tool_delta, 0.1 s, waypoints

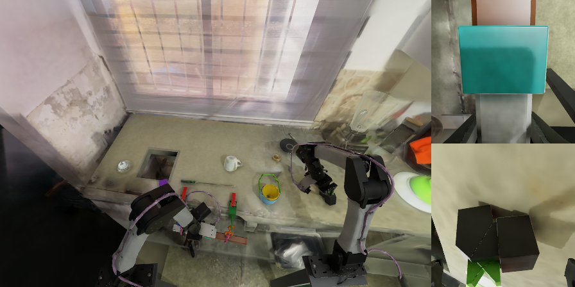R 502 811 402, 51 82 -28, -18 42 89, 85. L -83 1002 259, 17 98 3, -16 6 -99, 30. Camera 875, 0 77 64, 100 0 0

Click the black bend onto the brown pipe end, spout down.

R480487481497505532501 L500500500500499500489
